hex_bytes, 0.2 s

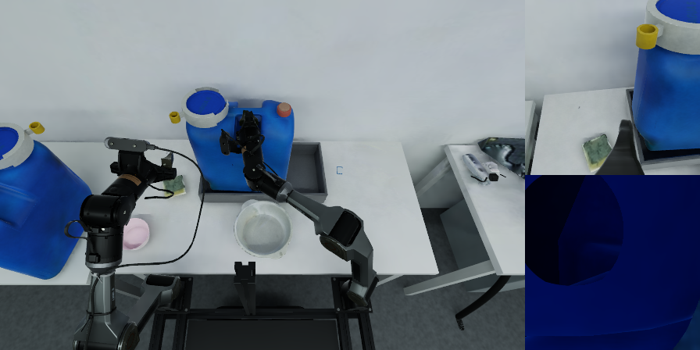R -35 630 588, -12 2 99, 0 -100 2, 16. L -254 568 387, 7 48 88, 99 4 -9, 67. Camera 996, 2 86 51, 100 -2 0

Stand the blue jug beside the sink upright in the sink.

7FD7E37FD80F801800752800800800800800800572
